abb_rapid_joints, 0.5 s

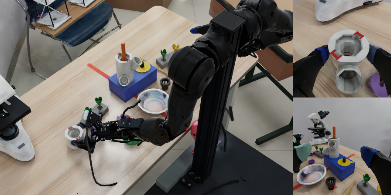R joints -18 53 -24 70 19 26 82, 230 -197 229, 69 69 24, 71 -71 1, 90. L joints -10 -12 5 49 -34 26 -22, 336 318 55, 77 53 -35, 57 -82 0, 64. Camera -372 735 1126, 45 -50 -74, -74 -67 0
T_ROB_R: MoveAbsJ [-17.9,53.4,-23.9,70.3,19.0,26.1,82.3], vmax, fine, tool0;
T_ROB_R: g_MoveTo 89.6;
T_ROB_L: MoveAbsJ [-9.7,-12.0,5.5,48.8,-34.2,25.5,-22.1], vmax, fine, tool0;
T_ROB_L: g_MoveTo 63.9;

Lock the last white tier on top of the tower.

T_ROB_R: g_MoveTo 90.0;
T_ROB_L: MoveAbsJ [-3.3,-14.9,6.6,67.7,-32.4,32.7,-10.1], vmax, fine, tool0;
T_ROB_L: g_MoveTo 23.1;
